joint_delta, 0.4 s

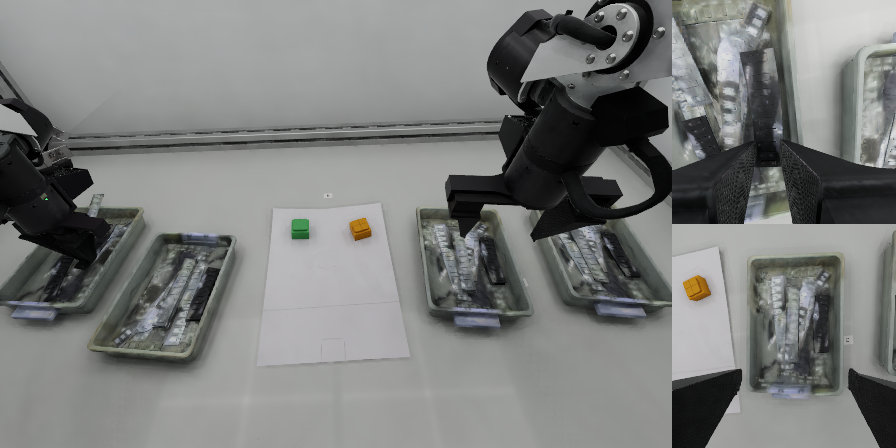R joints 15 90 70 -61 4 22, 302 -225 148, 17 -2 -99, -11 -99 0, 87. L joints 12 115 82 -56 0 25, 362 378 56, 1 1 -100, -21 -98 -1, 21. Camera 35 -21 456, 69 0 -73, -3 -100 -3

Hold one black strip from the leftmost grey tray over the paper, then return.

R500500500500500500501 L498515475535500497490
